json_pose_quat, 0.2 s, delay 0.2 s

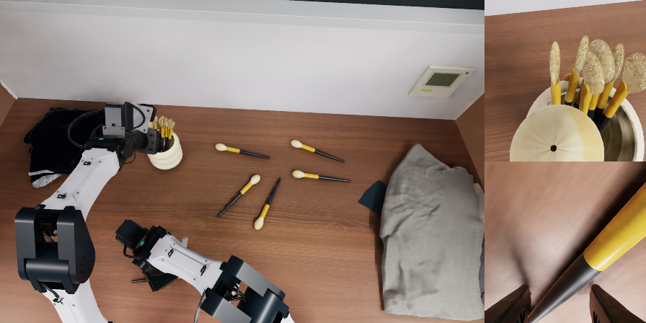R 175 170 16, -19 20 -96, -78 -62 3, 40. L 549 227 129, 65 -14 -75, -16 -99 5, 13. Camera 65 -45 903, 47 0 -88, 5 -100 2
{"right": {"position": [0.175, 0.170, 0.016], "rotation": [0.048, -0.891, 0.431, 0.132], "gripper": 0.040}, "left": {"position": [0.549, 0.227, 0.129], "rotation": [0.049, 0.933, -0.066, 0.350], "gripper": 0.013}}

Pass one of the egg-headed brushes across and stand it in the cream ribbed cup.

{"right": {"rotation": [0.050, -0.891, 0.432, 0.130]}, "left": {"position": [0.549, 0.227, 0.132], "rotation": [0.051, 0.931, -0.068, 0.354], "gripper": 0.009}}
